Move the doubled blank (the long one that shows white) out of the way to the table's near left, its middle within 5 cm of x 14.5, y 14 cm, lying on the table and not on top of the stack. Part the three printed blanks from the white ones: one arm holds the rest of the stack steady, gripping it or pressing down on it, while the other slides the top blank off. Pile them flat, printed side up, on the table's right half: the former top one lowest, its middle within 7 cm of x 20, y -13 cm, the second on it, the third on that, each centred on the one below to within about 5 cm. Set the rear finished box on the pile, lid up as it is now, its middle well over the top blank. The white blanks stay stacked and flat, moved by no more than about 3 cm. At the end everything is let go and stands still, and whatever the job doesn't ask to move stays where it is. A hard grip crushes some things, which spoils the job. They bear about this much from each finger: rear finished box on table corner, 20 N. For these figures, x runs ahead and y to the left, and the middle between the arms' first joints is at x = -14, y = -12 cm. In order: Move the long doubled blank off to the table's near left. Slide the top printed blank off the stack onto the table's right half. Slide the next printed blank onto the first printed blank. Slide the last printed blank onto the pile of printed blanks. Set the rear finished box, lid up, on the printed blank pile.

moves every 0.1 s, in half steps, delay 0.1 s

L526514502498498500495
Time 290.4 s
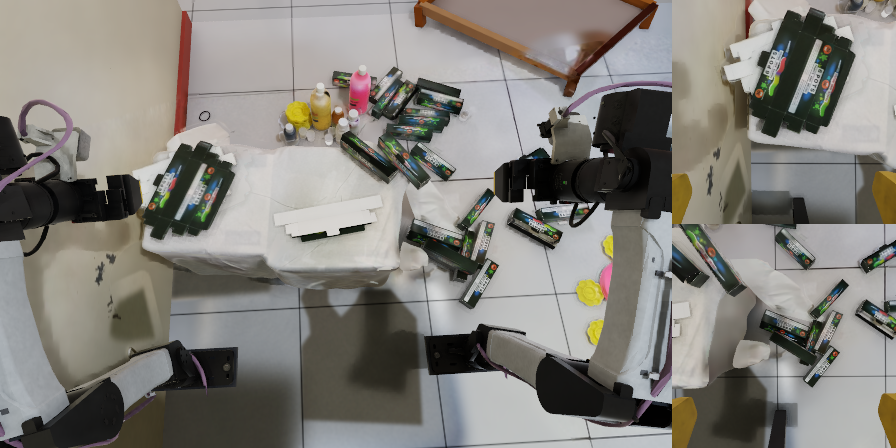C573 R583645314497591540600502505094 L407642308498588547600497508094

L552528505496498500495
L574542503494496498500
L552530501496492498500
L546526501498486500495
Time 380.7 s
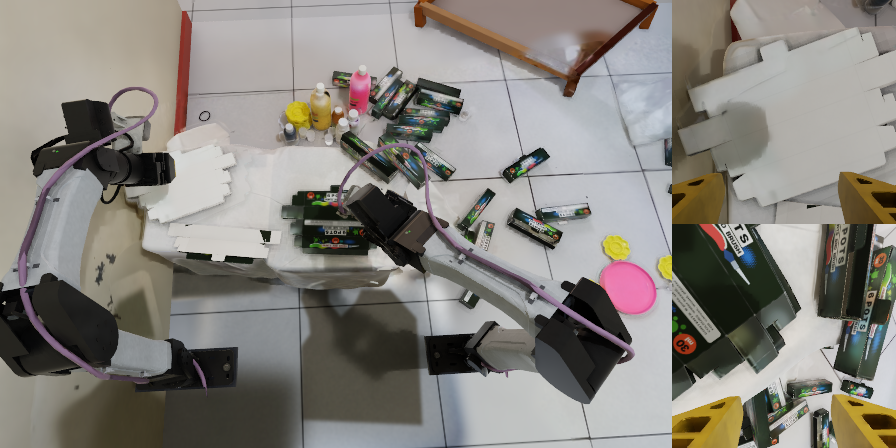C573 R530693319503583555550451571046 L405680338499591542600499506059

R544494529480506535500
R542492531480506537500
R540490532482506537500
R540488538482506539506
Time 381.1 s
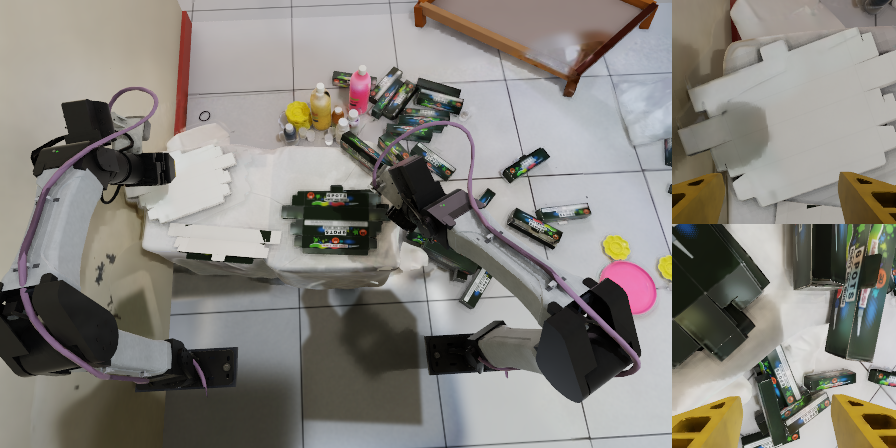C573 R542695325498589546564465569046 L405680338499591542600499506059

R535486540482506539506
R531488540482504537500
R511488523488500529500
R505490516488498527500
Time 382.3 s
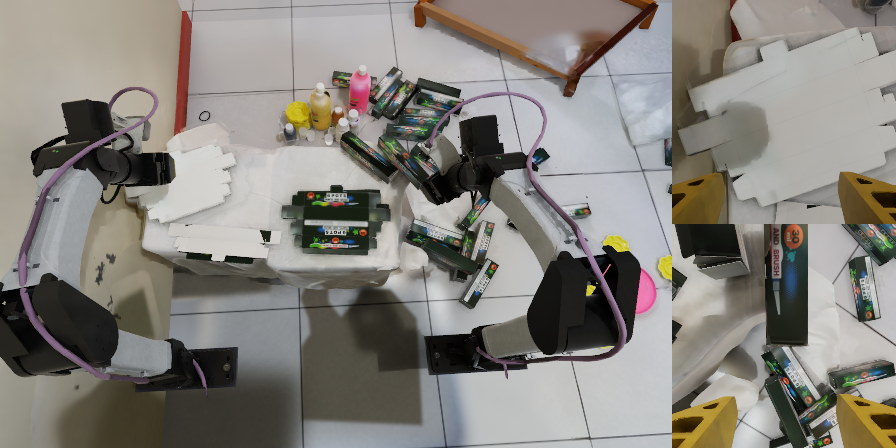C573 R559697337483592534579493561051 L405680338499591542600499506059

R498486506495498516500
R492484504497496514500
R488482503499496514500
R484482501499496512500
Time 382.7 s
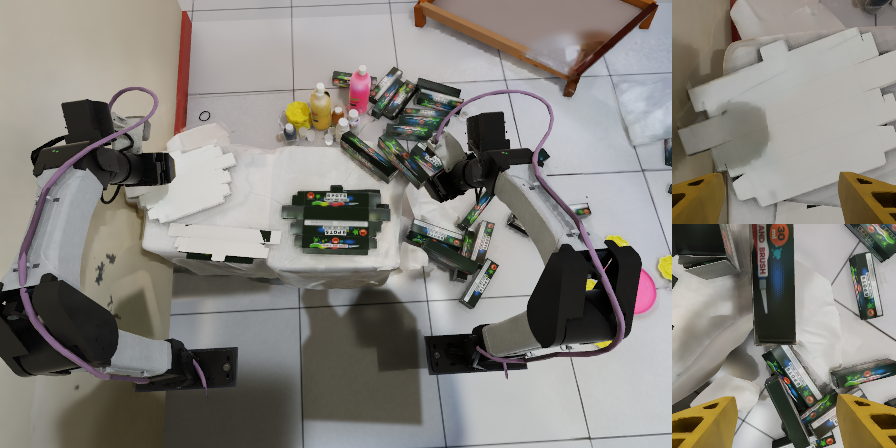C573 R561697338481593533580495560051 L405680338499591542600499506059

R486482501499496512500
R486482503499496512500
R486482503499496512500
R488486503501496510500
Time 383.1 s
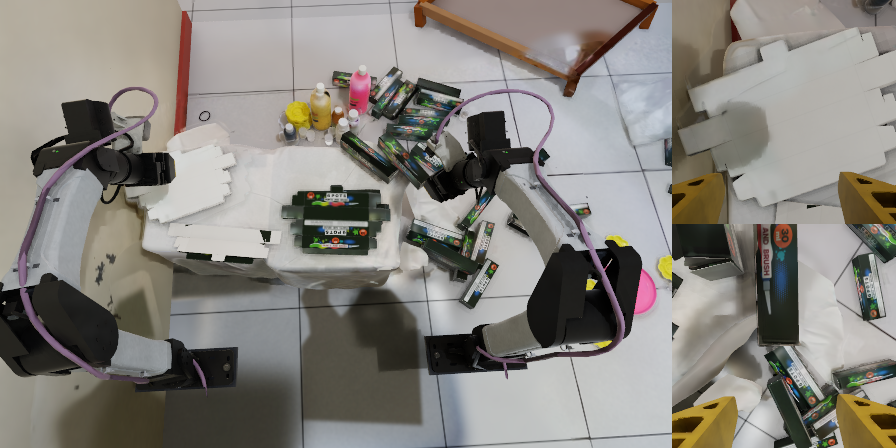C573 R560696338479592532580497560051 L405680338499591542600499506059

R492494499498498506500
R496498496
hold
hold
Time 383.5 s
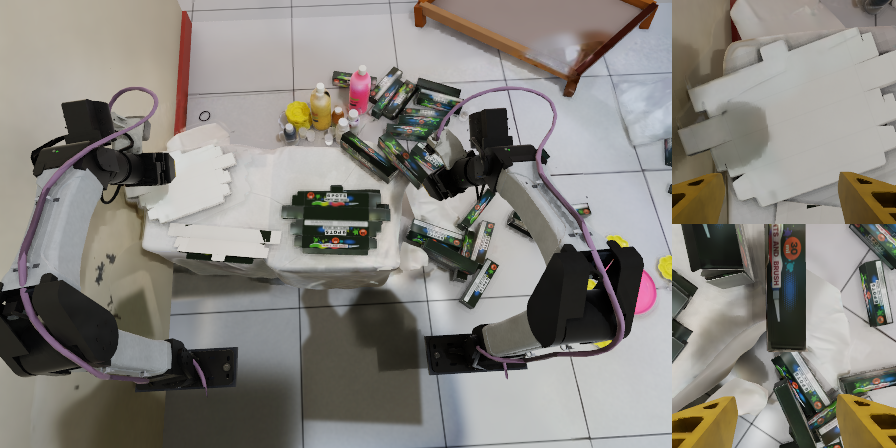C573 R559695338476592531579500561051 L405680338499591542600499506059

hold
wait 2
R495526510502502500500
R487552519502504500500
R480574527502508500500
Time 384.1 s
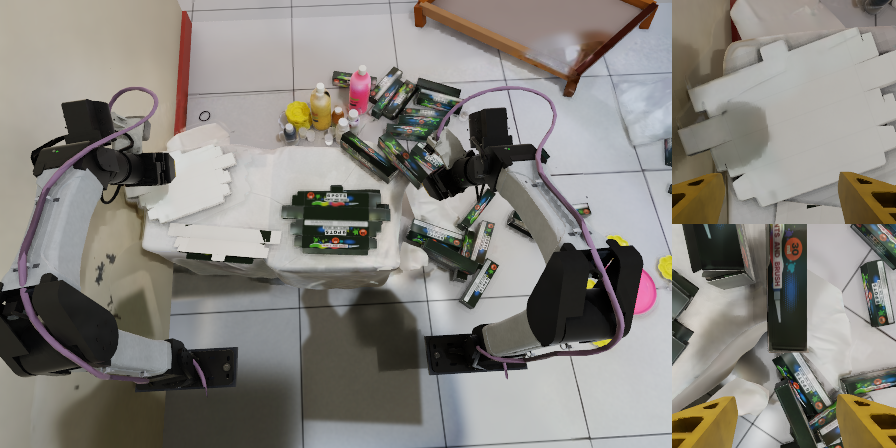C573 R559696339475592531579500561051 L405680338499591542600499506059

R478586525502510500500
R476570526502508500500
R478550527506506498500
R482534529508506497500
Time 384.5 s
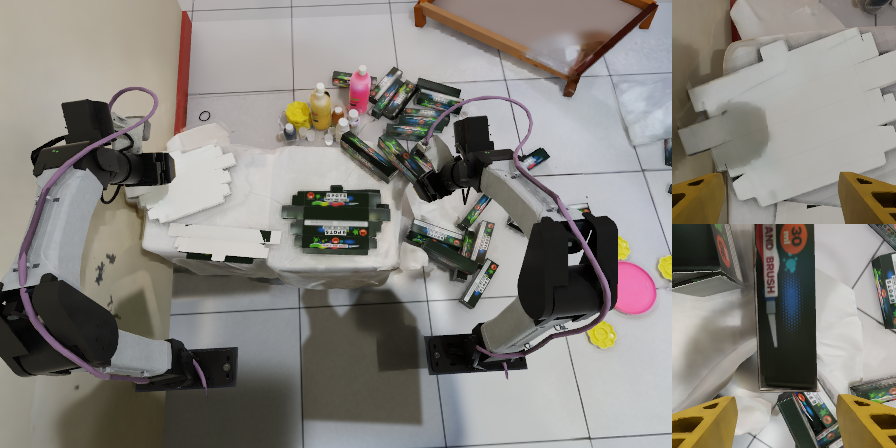C573 R556708342475592529581503559051 L405680338499591542600499506059

R482530527508506497500
R487520519506504498500
R493512512506504498500
R495504508506504498495
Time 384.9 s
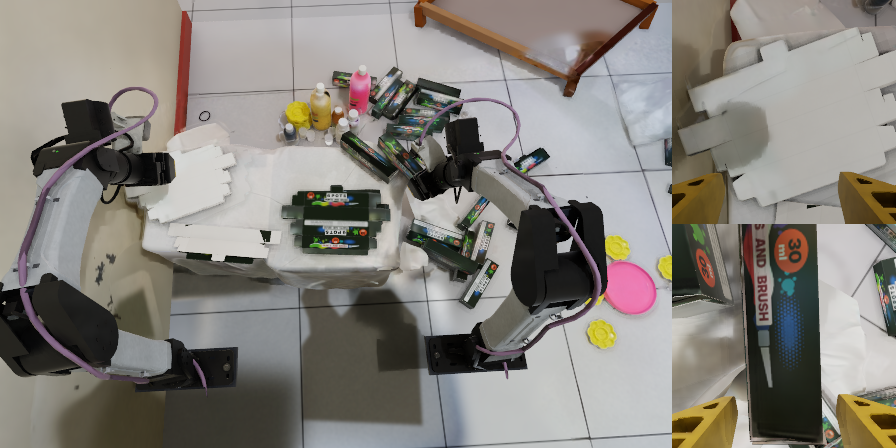C573 R554712345475592531581502558051 L405680338499591542600499506059

R497502508506504498495
R496502504504504498495
R496504502502502496495
R496504500502502498495
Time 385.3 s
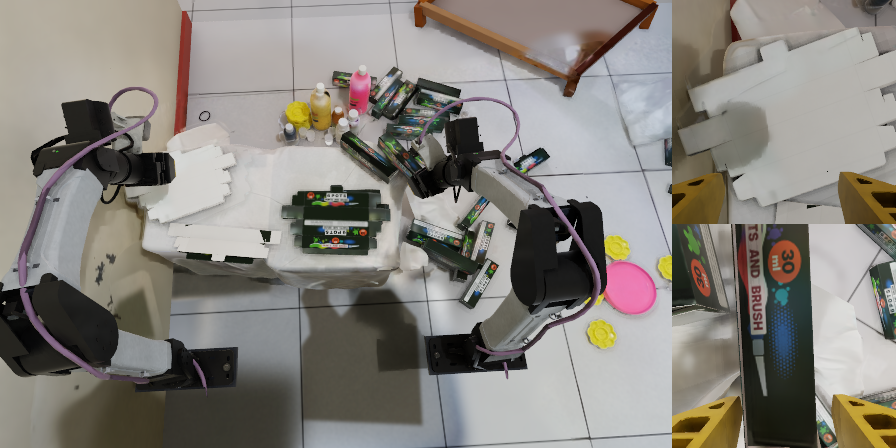C573 R554712346476591532582501558045 L405680338499591542600499506059

R498504498500502498495
R500504498500502498495
R502506496
R500504494
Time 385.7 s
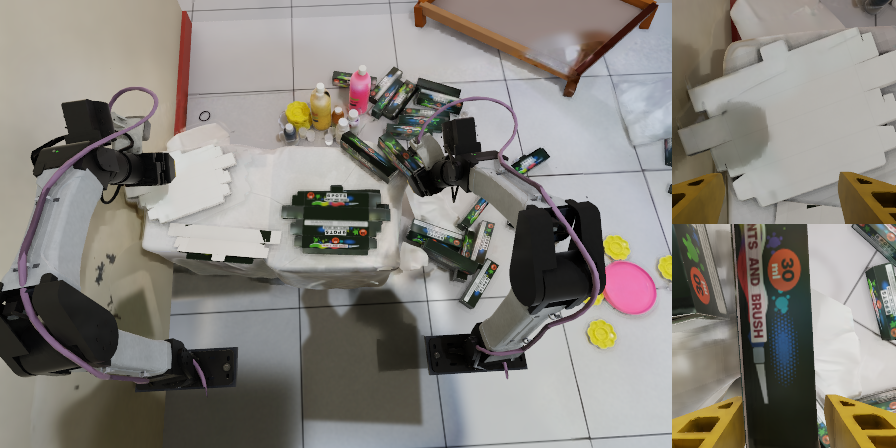C573 R554712346477591534582500557038 L405680338499591542600499506059

R500502496
hold
hold
R500498500500498500495
R500498500500498500495
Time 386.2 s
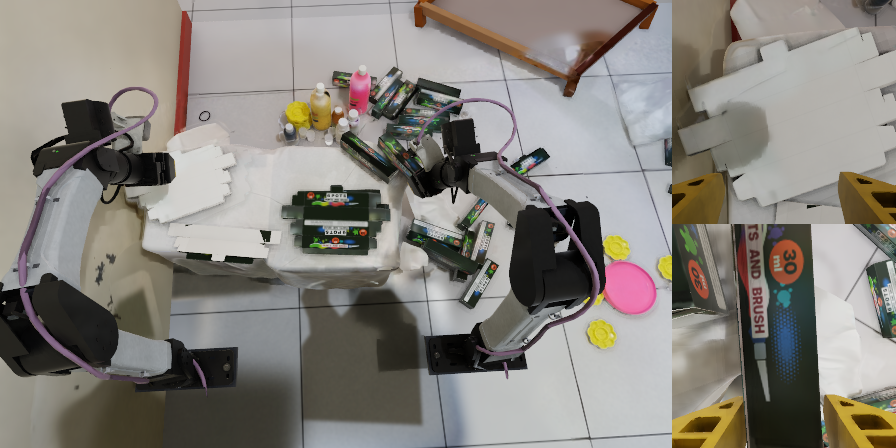C573 R554713346478592533582500557037 L405680338499591542600499506059

R500500500500498500495
R500500500500498500495
hold
hold
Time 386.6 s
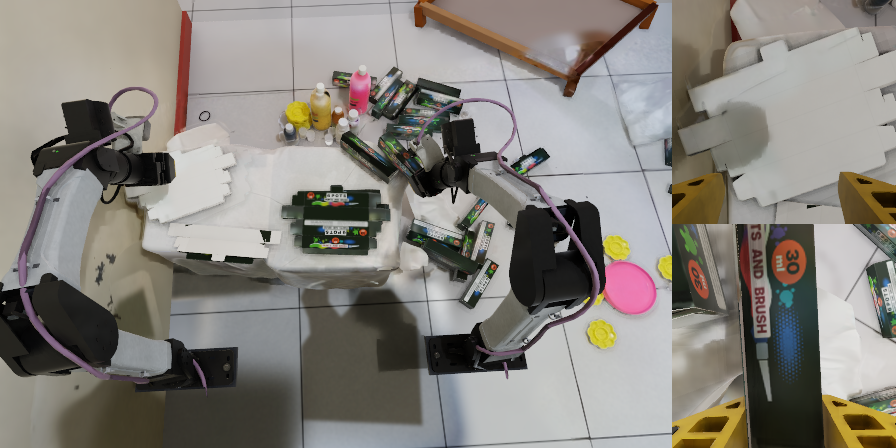C573 R554713346478592533582500557032 L405680338499591542600499506059

R500498500500500500508
hold
hold
R500486498
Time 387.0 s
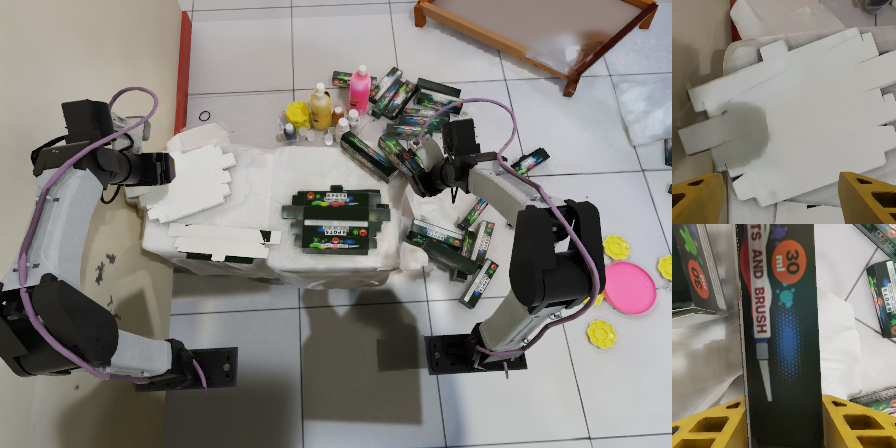C573 R554713346478592533582500557032 L405680338499591542600499506059

R502474498
R504446494
R505418490
R507392492
R510378493506500502500
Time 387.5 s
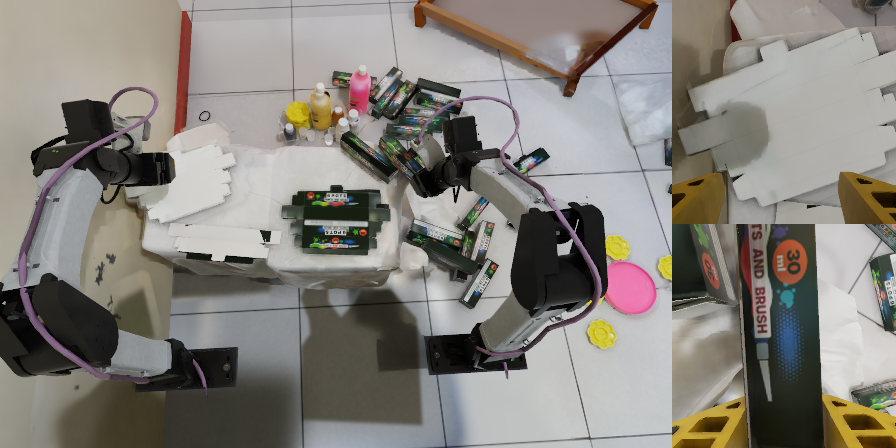C573 R554709344478593531582501557032 L405680338499591542600499506059

R508408496
R505446490
R507478488
R505486492
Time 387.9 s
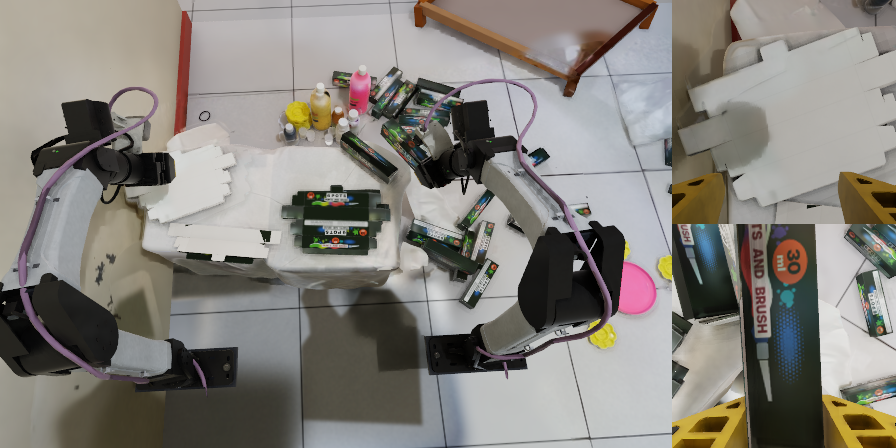C573 R554697344478592533582499558032 L405680338499591542600499506059

R506482498
R504482502
R504480504
R502480506506500504500
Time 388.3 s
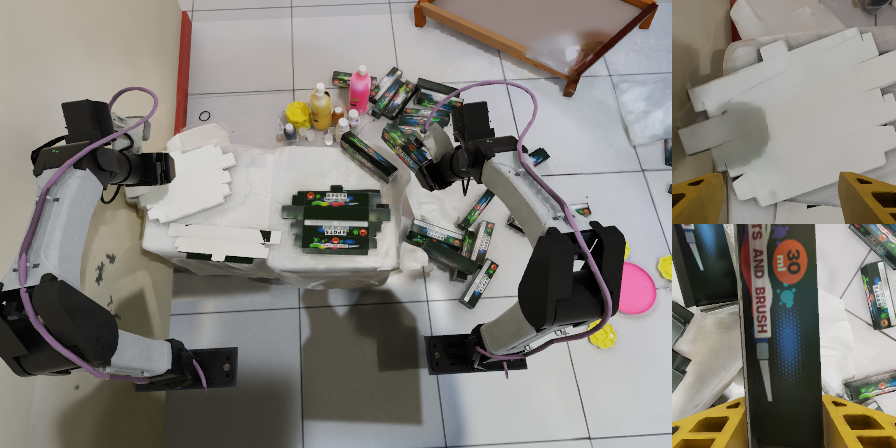C573 R555698343478593531582500557032 L405680338499591542600499506059

R500482506506500504500
R498486506
R496494504
R498500504
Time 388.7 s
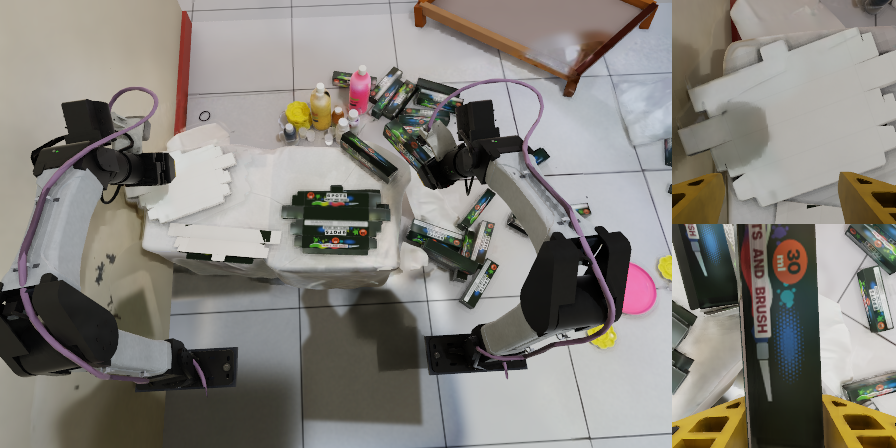C573 R555695343477592533582500557032 L405680338499591542600499506059

hold
hold
hold
hold
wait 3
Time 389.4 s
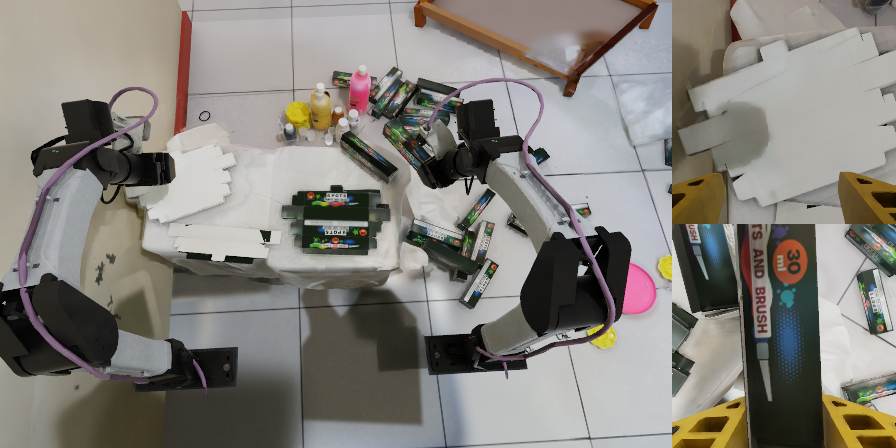C573 R555695344477591533582500557032 L405680338499591542600499506059

hold
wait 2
R477504479
R453504461
R445504449
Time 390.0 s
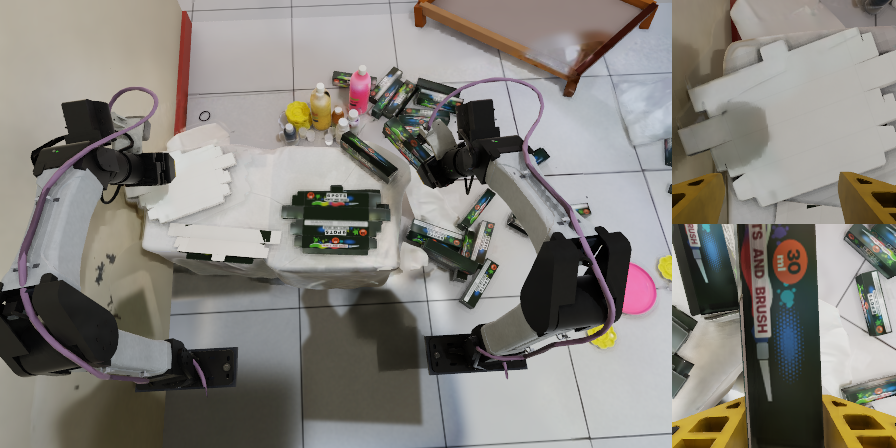C573 R554695343476591534582500558032 L405680338499591542600499506059

R436502442
R440500446500506498500
R451504451498508496500
R449508449498508496500
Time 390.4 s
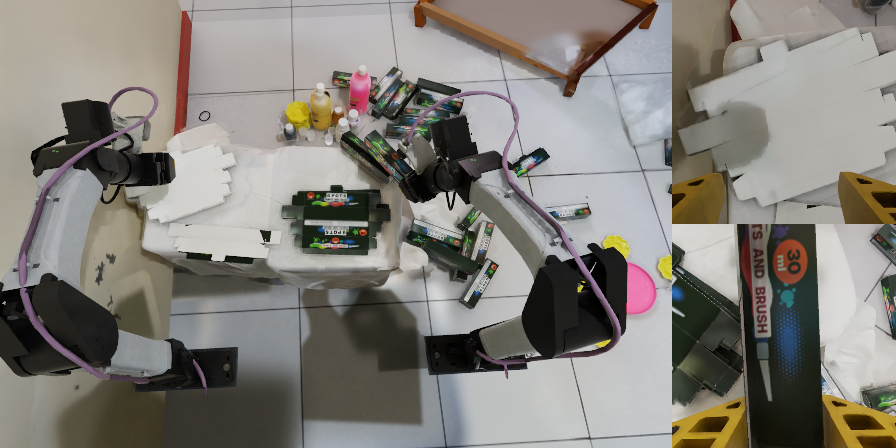C573 R542694335474591532580501561032 L405680338499591542600499506059

R449512447500510496500
R457514453500510496500
R455516453500510496500
R453520457502512498500
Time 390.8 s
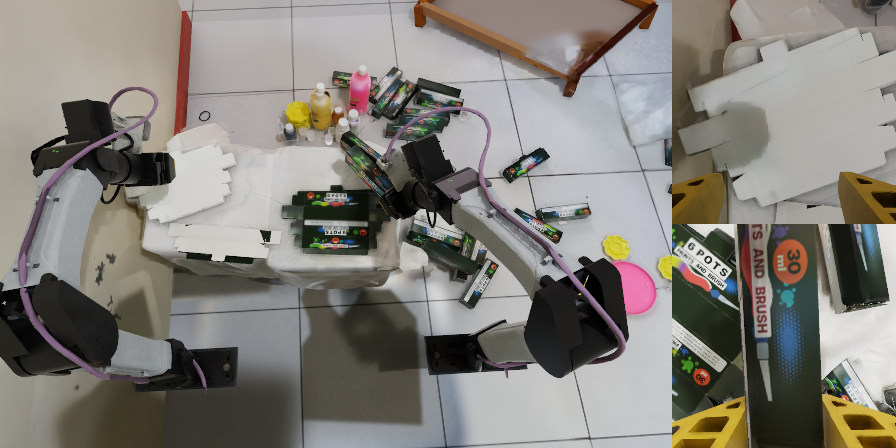C573 R532696326474591531579502561032 L405680338499591542600499506059

R464520462502512496500
R459524460502510498500
R457526461502512498500
R466524468504510498500
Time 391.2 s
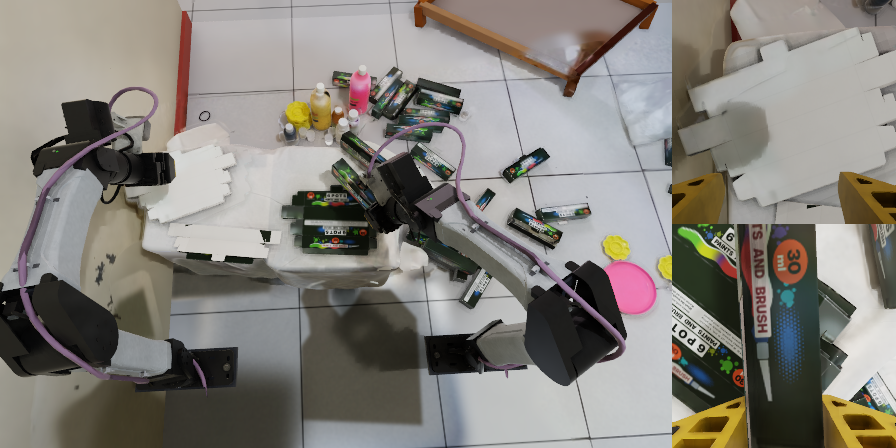C573 R524699319474592531579502561032 L405680338498591542600499506059

R462528464502510498500
R464530468504512496500
R466530468504510496500
R472534470502510496500
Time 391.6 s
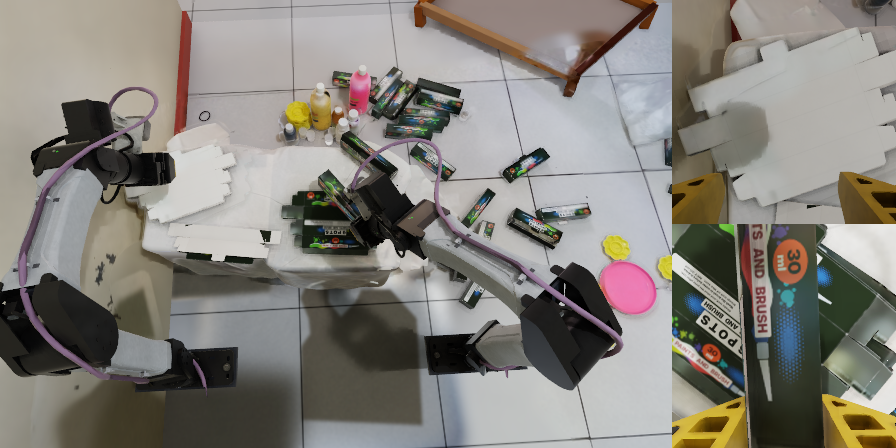C573 R516701313473591531579502561032 L405680338498591542600499506059

R483538479500512494500
R487540483499512492500
R489538483499510492500
R497530488501508492500
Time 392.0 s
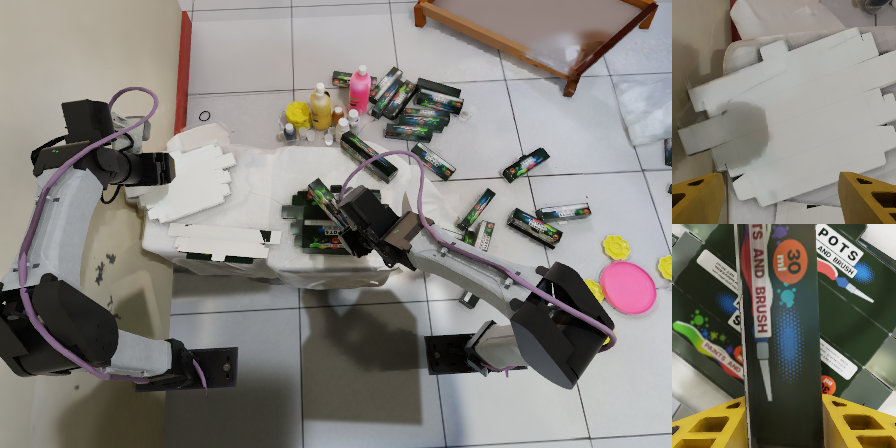C573 R511703309473591532580503560032 L405680338498591542600499506059

R506530494501508492500
R512534499501508492500
R512538497499506492500
R512542497499506490500
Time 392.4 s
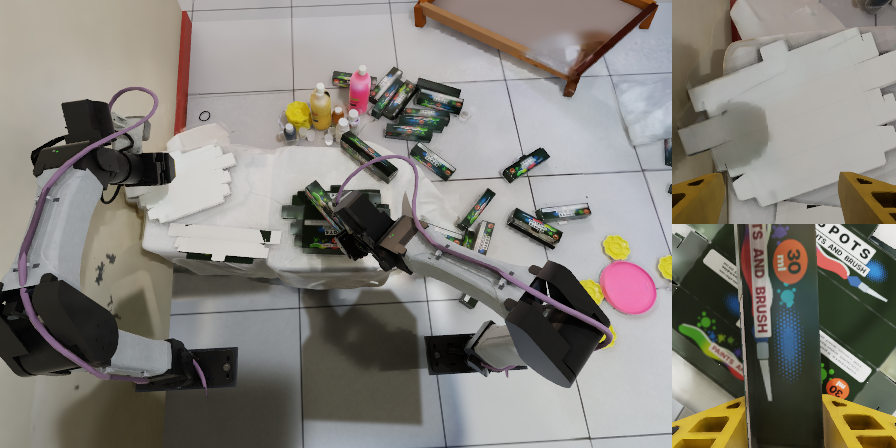C573 R509705308473591532580503559032 L405680338498591542600499506059

R512540497499506492500
R512538497501506492500
R512534497501506492500
R510528497501504492500
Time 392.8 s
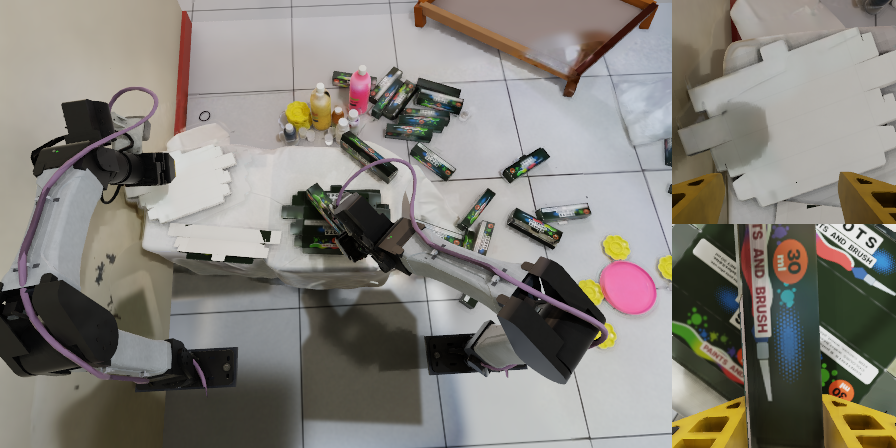C573 R510708308473591532581503559032 L405680338498591542600499506059

R510524497501504492500
R512522497501504492500
R512524495499504490500
R514524495499504490500
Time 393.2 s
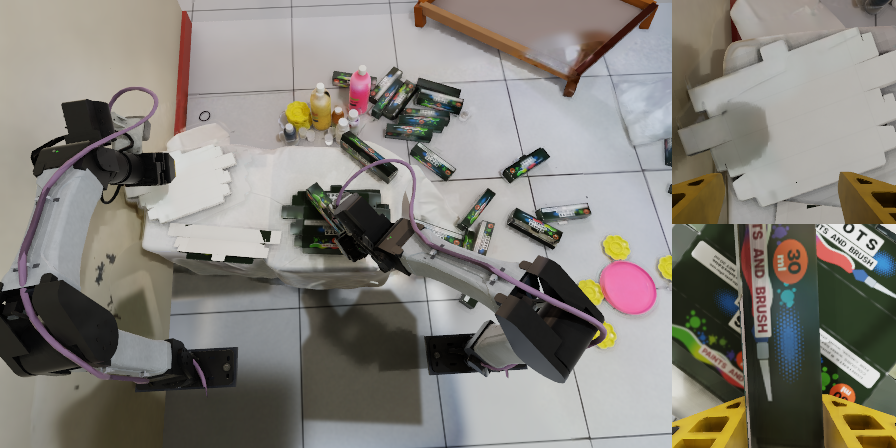C573 R509708309473591533581503559032 L405680338498591542600499506059

R512520495499504492500
R510512495500504494500
R504504500
R504504500
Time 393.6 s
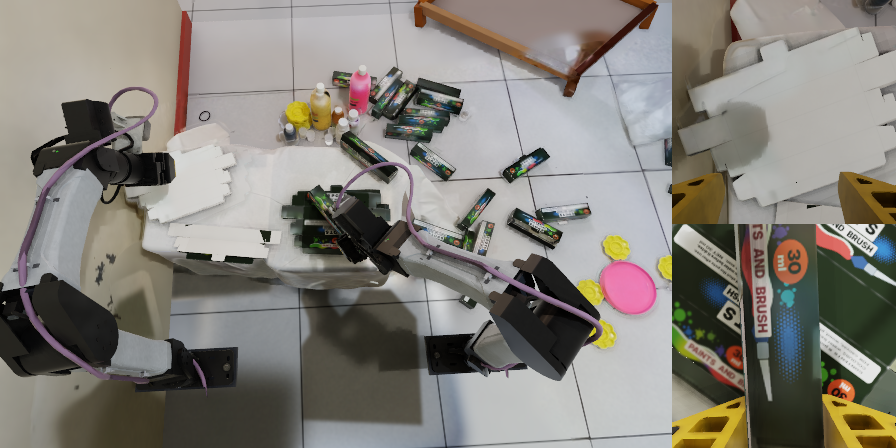C573 R510710308476591533582500558032 L405680338498591542600499506059

R504504500
R504504500
R504504500
R504504500
R504504498
R504504498
R504504498
R504504498
R504504498498500498525
